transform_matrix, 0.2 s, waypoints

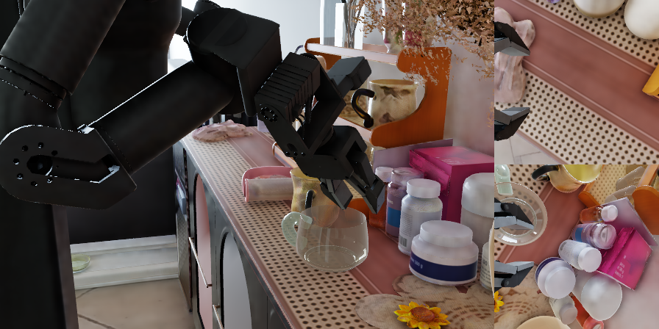R 296 -240 110, 57 20 -80, 52 -84 16, 47. L 242 592 77, 3 1 -100, -83 -55 -3, 72. Camera 1 -900 363, 19 94 -27, 98 -20 -1
right matrix: 0.641 0.516 0.568 0.296 0.503 -0.842 0.198 -0.240 0.580 0.158 -0.799 0.110; gripper: 0.047
left matrix: 0.554 -0.832 0.030 0.242 -0.832 -0.554 0.011 0.592 0.007 -0.031 -0.999 0.077; gripper: 0.072

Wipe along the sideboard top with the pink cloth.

right matrix: 0.641 0.516 0.568 0.297 0.502 -0.842 0.199 -0.240 0.581 0.158 -0.799 0.110
left matrix: 0.596 -0.803 0.011 0.244 -0.803 -0.596 0.019 0.627 -0.009 -0.021 -1.000 0.078; gripper: 0.078
